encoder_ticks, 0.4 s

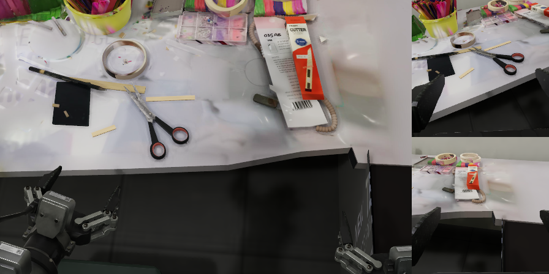R joints -102 77 35 126 11 -10 -5, 416 -218 146, 95 13 -28, 13 -99 1, 100. L joints 94 -60 -28 -127 -23 22 -5, 437 211 134, 89 -19 -42, -23 -97 -5, 90. Camera 105 7 972, 44 4 -90, 8 -100 0
884,2928,2450,3487,2179,1938,1996,100,3121,1370,1731,598,1783,2300,1988,90

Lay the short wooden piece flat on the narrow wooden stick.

884,2928,2450,3487,2179,1938,1996,100,2931,1531,1774,630,1658,2517,2022,67
